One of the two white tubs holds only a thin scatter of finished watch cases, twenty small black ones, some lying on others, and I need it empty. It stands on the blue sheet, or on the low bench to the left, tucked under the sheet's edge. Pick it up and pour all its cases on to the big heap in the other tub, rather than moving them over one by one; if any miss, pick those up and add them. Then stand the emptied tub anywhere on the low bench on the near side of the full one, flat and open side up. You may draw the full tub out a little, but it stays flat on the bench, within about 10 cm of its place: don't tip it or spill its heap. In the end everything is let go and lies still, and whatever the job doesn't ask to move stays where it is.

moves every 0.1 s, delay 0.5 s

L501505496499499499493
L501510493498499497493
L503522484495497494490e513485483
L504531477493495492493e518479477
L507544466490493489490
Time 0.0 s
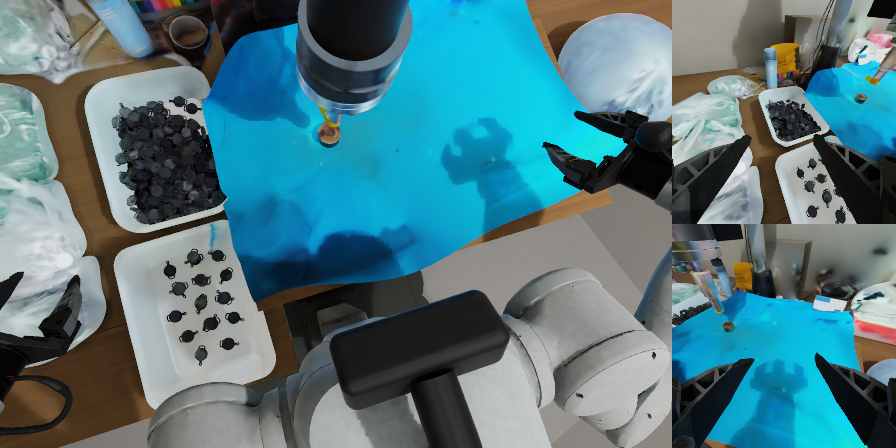C580 R601647311449557564578499563082e616652204 L407650251506559580600497494083e455650153

L508550462489493487493
L508553460488492486489e519475481
L508552460488492486492e514471481
L510553458487492485491
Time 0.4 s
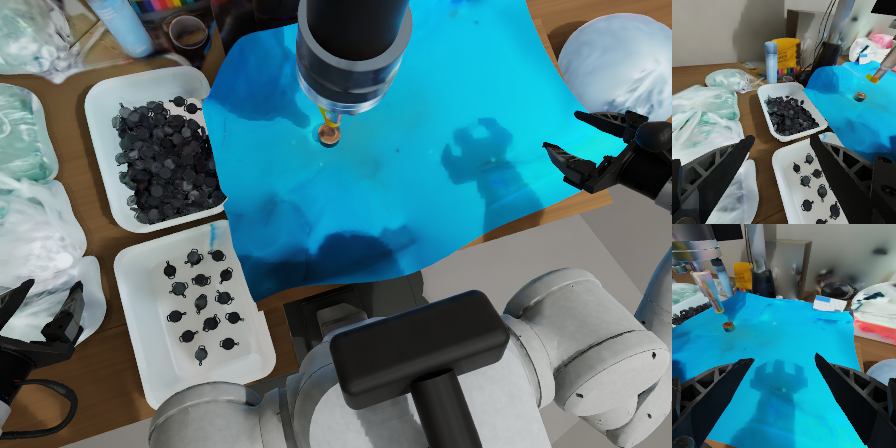C580 R601647311449557564578499563082e616652204 L407655247507562578600492497072e458647150

L509553459488492485494
L507545465490493488500
L506538471491494490500e498486494
L505526480494496493500e495487495
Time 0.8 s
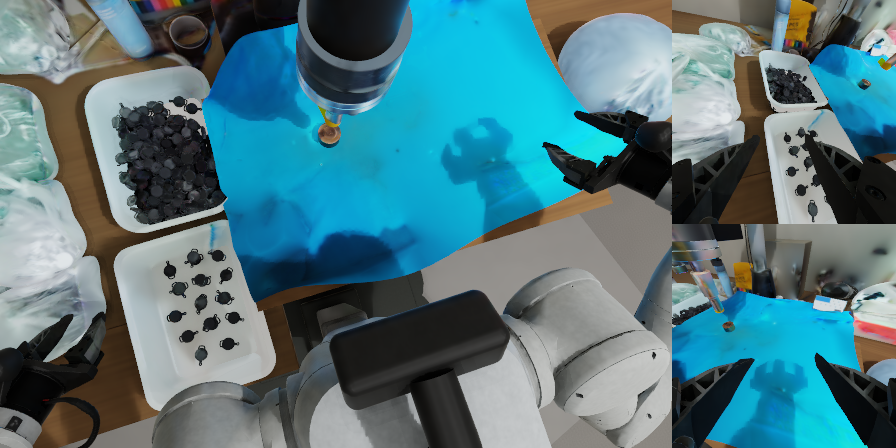C580 R601647311449557564578499563082e616652204 L410674233511571570597476510060e467640143

L504517485496498495500
L501508493498499498500
L500503498
hold
